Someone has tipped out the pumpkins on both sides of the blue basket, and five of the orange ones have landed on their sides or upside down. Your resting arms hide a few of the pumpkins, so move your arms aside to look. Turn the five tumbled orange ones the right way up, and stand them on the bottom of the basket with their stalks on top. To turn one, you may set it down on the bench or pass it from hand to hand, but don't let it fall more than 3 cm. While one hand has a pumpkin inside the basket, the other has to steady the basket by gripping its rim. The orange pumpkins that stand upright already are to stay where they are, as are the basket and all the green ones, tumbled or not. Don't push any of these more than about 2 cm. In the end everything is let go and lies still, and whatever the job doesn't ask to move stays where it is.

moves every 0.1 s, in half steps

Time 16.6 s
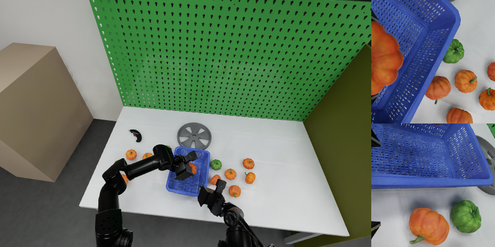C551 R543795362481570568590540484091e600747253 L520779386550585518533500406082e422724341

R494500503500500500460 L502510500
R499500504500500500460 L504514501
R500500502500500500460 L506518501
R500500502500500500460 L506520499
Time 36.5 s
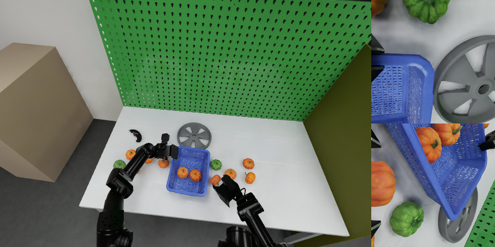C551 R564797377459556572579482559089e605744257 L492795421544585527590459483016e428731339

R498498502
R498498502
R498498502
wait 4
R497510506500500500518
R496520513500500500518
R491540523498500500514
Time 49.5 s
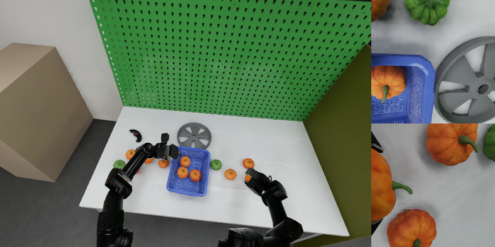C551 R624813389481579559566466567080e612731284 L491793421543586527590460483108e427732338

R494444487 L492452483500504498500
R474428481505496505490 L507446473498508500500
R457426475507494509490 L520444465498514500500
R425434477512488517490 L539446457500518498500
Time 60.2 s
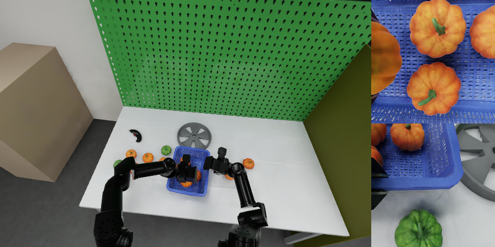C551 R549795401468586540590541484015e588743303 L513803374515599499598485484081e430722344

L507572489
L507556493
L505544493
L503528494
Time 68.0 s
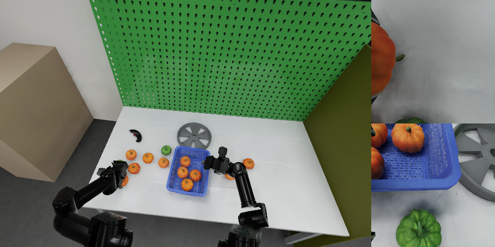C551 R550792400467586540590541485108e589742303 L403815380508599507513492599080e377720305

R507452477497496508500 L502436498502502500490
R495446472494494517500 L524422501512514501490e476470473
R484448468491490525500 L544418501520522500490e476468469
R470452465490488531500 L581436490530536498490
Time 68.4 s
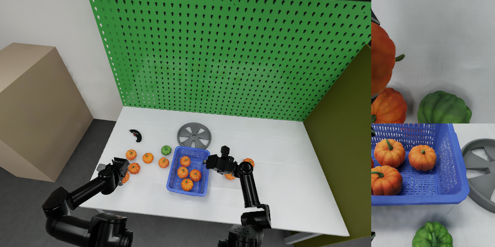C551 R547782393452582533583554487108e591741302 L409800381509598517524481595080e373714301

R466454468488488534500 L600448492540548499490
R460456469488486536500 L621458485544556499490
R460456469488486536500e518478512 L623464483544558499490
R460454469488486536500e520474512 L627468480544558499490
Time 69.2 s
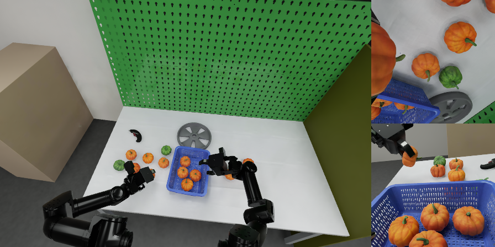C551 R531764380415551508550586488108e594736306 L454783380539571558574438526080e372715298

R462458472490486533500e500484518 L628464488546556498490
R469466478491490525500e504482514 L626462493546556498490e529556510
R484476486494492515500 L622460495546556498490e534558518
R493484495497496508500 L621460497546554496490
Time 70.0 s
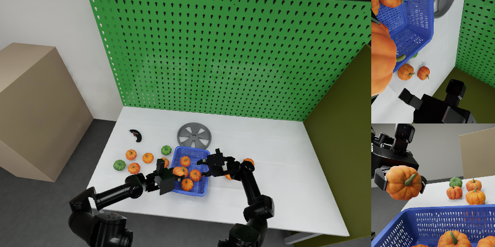C551 R523757375406533497533593485108e593734309 L508767376587531538548459423080e389735311

Re516482502 L603460501540544497490
R506498503 L573470503530532498490
L551480504518520500490
L525490503508510501490
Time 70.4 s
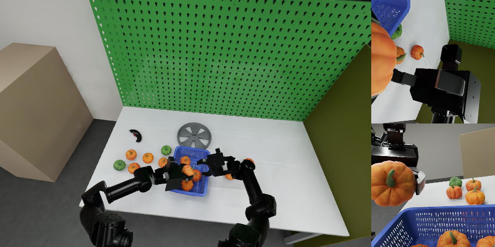C551 R524757375406534497534593485108e595732309 L521762376594524525531474408080e398738318

L510494501
Le501506496
Le501508494
hold
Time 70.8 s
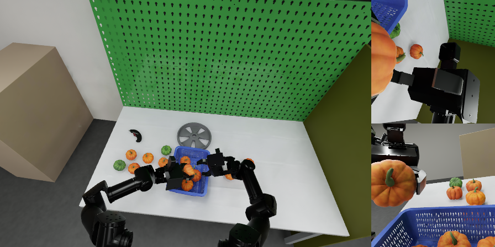C551 R524757375406533497534593485108e595732309 L522762377594525524530475408080e399738319

hold
R490502499
R482506500
R464510498
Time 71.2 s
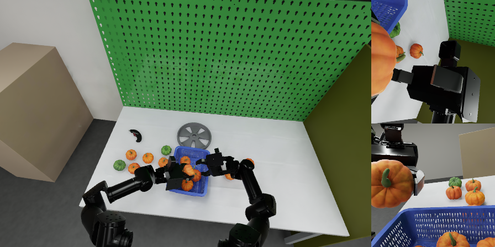C551 R522757375406534498534593485108e594732309 L522762376594524524530475408080e399738319

R449516498
R443518495
R445518495e486510502
R459512493e494502503
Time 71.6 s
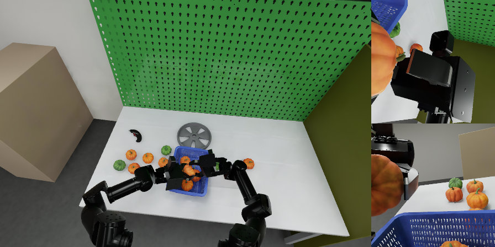C551 R512761375406533497533593485108e591735309 L522762376594524524530475408080e399738319

R475510495
R490502501
R494500499
hold
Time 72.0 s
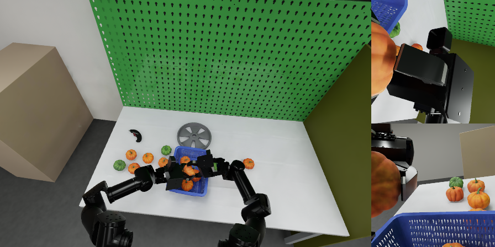C551 R510761375406534497534593485108e591735310 L522762376594524524530475408080e399738319

hold
hold
hold
R500502500500500502462
R500502500500500502462
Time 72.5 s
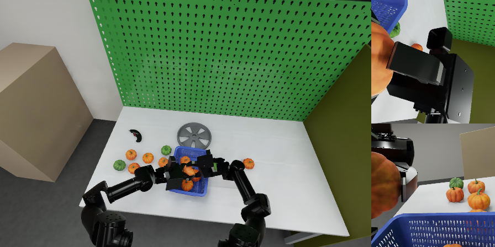C551 R510761375406533497533593485091e591735310 L522762376594524524530475408080e399738319

R500502500500500500469
R500500500500500500488
R500500500500500500492
R498500500500500500492
R498500500500500500492
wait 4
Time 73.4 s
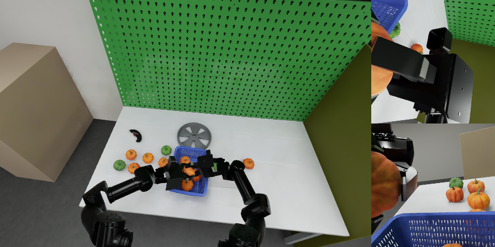C551 R510761375406533497533593485077e590735310 L522762376594525524530475408080e399738319

R500500498500500500460 L500500500500500498521
L500500500500500498521
L500502498500500500519
L498502500500500502507
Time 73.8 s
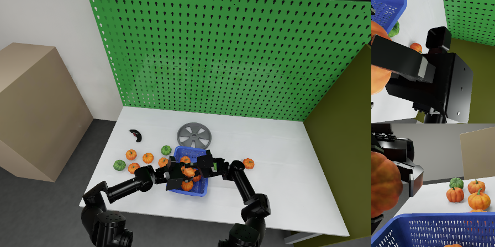C551 R509761375406533497533593485077e591736309 L522761376594524524529475408100e399739318

hold
hold
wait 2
L496498500
R502498502 L494498499
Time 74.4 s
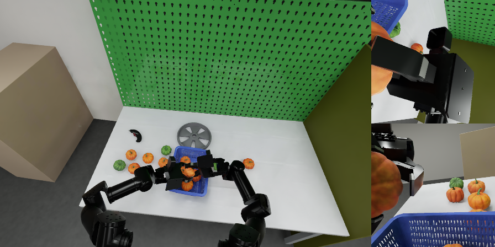C551 R510761375406533497533593485076e591735309 L521762376594525524530475408101e398738318

R510498503 L475496497500498500500
R519496506500502496490 L461494493498496500500
R526500519500514484490 L439508497487486506500
R530506529499522474490 L428520503479478511500
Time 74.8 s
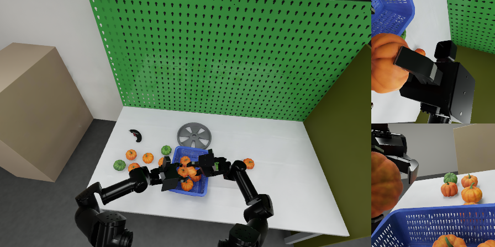C551 R512761377408538501537591483076e593735308 L514761376593526527534472410101e393735316

R531520537497532460490e550486466 L423538513470466518500
R532532544496542448490e541488469 L424552521461456523500
R530528547497544444490 L428558523457454525500
R528532549495546442490 L429556527457454525500
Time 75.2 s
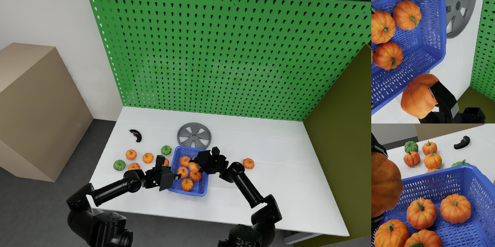C551 R519767387430567523559573467076e600733303 L499771380576550542564458435101e387731312

R520530550495546444490 L431556529459454523500
R512526551497544446490 L431558531459452523500
R509520553497542446490 L449560530466460518500
R507516556497544446490 L469558528474470515500
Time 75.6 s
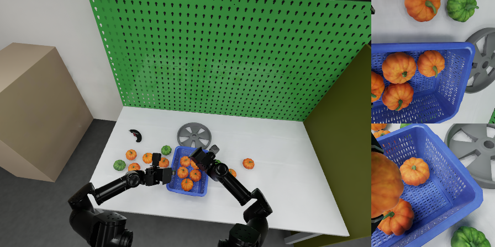C551 R527776397476590536569542441076e592735308 L485784386551573545586457473101e389732313

R503512556500540450490 L493554525483482508500
R498510551500534454490 L513550521492492503500e539536507
R495502539500524468490 L516540514e532530502
R491496529502516480490e455468544 L515530506
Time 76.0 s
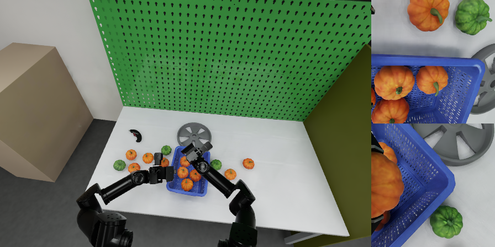C551 R530781405515592535561519423076e576734319 L485793390543579544590460483101e395738315

R492494517501508492490e481474526 L506516503
R497488512 L504508498
R499488508
R498496502
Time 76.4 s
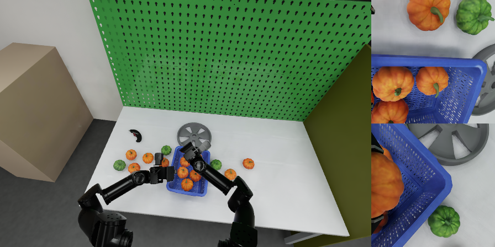C551 R530780407520592535559517421076e574731322 L486795391543579544590460484101e396739315

R498496502
R498496502
R498496502
hold
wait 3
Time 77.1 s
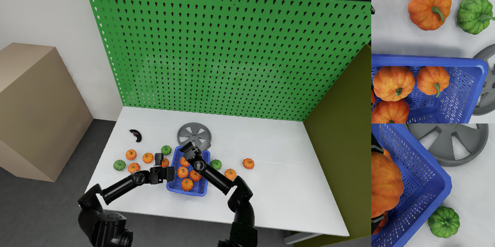C551 R529780407520592535559517421076e574731323 L486795390544579543590459484101e396739315

R500502500 L500500502500500500460
R500504502 L500500502500500500460
R500508502 L500498502500500500460
R500512504e505482511 L500498500500500500460
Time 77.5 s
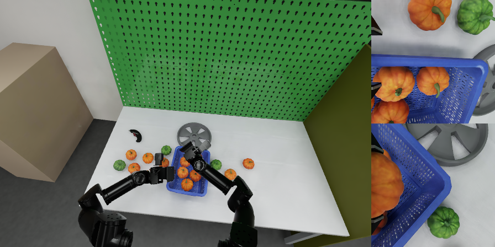C551 R529781408520592535559517421076e573731323 L486795390544579543590459484055e396739315

R500516504e508478513 L500498500500500500460
R507508507 L500498502500500500460
R507506509 L500498502500500500468
R503514506 L500498502500500500481
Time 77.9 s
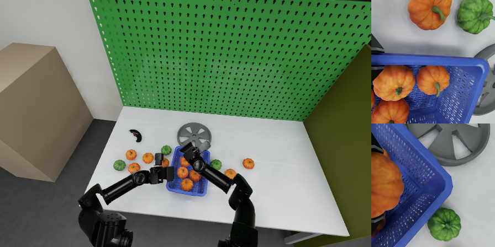C551 R530783409520591535559517421076e574728324 L486795390544579543590459484016e396739315

R503524506e499488508 L500500500500500500486
R501530506e497488508 L500500500500500500486
R508544515 L500500500500500500486
R507562523
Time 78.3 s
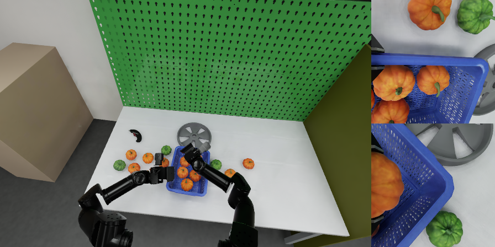C551 R531790412520591536559518421076e571728326 L486795390544579543590459484016e396739315

R506582517
R502590514
R501580512
R499570510
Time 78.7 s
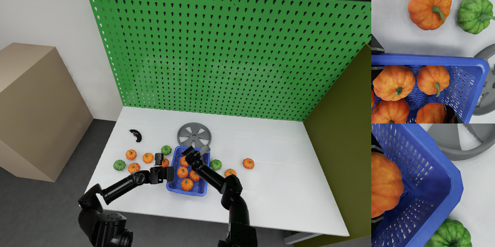C551 R533806416520591536559518421076e563730326 L486795390544579543590459484016e396739315

R497554508
R497544504
R494528501
R494520499
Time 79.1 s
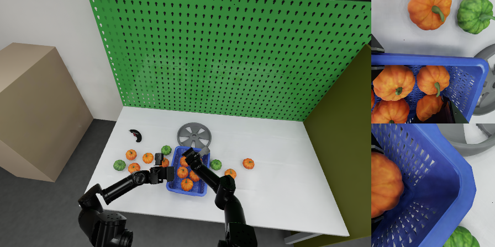C551 R533812418520591535559517421076e556731326 L486795390544579543590459484016e396739315

R496512497
R498506496
R498504496
R500504496
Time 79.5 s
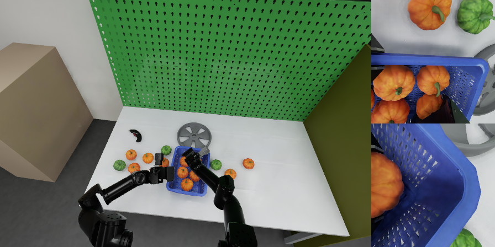C551 R532813418520591535559517421076e555731326 L486795390544579543590459484016e396739315

R500504496
R500504496
R501504496
hold
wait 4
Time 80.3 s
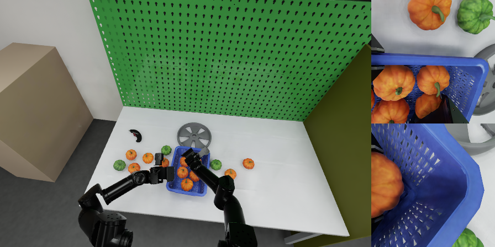C551 R532814418520592535559517421076e555731326 L486795390544579543590459484016e396739315

R500500500500500500514
R500500500500500500514
R500500500500500500512
hold
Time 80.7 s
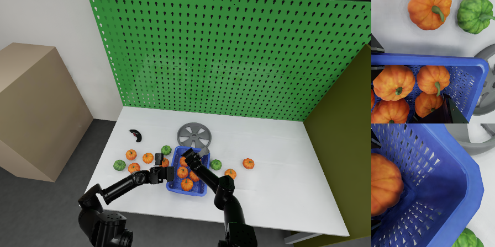C551 R532814418520592535559517421089e555731326 L486795390544579543590459484016e396739315

hold
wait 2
R500496500
R498494498
R497476494
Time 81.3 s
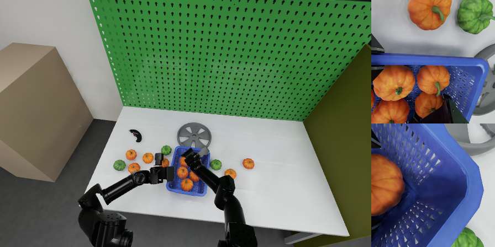C551 R532813417520592535559517421089e556731326 L486795390544579543590459484016e396739315

R497462490
R498434484
R500412480
R498398482
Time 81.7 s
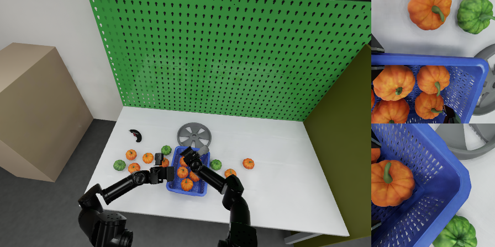C551 R530800412520592534559516421089e567730325 L486795390544579543590459484016e396739315

R500396482
R501420488
R501444496
R504472500
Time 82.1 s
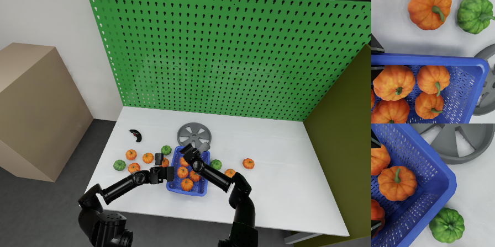C551 R529787409520592534559516421089e573727325 L486795390544579543590459484016e396739315

R500486504e507486505
R502494504e503488506
R501492506
R501492506
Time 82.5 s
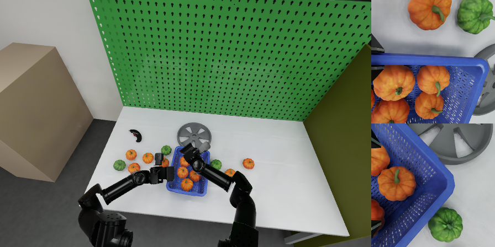C551 R530786409520592534559517421089e574726326 L486795390544579543590459484016e396739315

R499496504
R498496502
R500498502
hold
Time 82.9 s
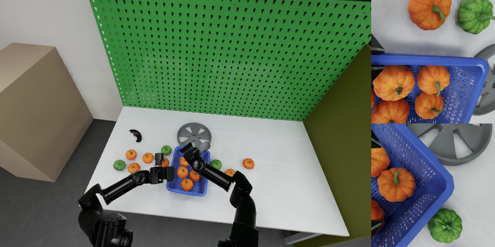C551 R530785409520592535559517421089e575725326 L486795390544579543590459484016e396739315

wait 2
R511496491 L500500500500500500540
R522492481 L500500500500500500540
R545486460 L498498500500500500540
R566482444 L498494498500500500540
